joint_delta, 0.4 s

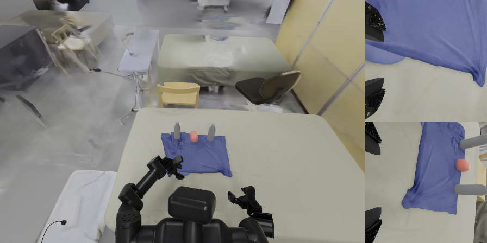R joints 29 -9 -22 -130 -2 41 35, 381 -321 144, 79 24 -57, 28 -96 -2, 82. L joints -44 20 -51 -63 2 28 -52, 538 36 57, 16 -58 -80, -97 -26 0, 60. Camera -118 47 1339, 68 0 -73, 2 -100 2

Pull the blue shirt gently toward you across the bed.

L499496499504499498499499
